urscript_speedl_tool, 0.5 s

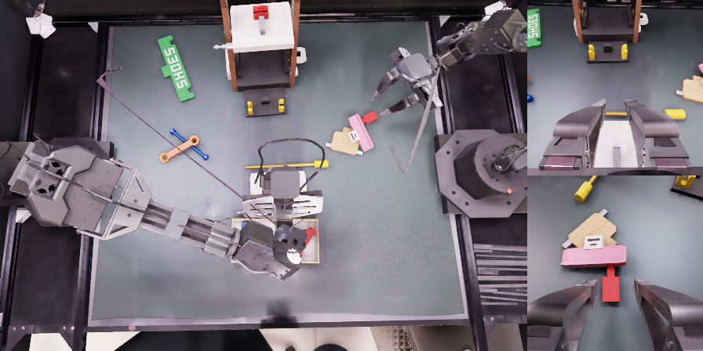R 267 740 321, -63 70 -32, -46 -1 89, 34. L 31 700 159, -4 55 83, 100 -1 5, 19. Camera 802, 0 98 21, 100 0 0

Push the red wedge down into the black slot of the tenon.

speedl(in_tool([0.000, 0.003, -0.001, 0.00, 0.01, 0.01]), a=5) # right
rq_move(91) # right
speedl(in_tool([-0.070, 0.008, -0.041, 0.00, -0.03, 0.01]), a=5) # left
rq_move(163) # left
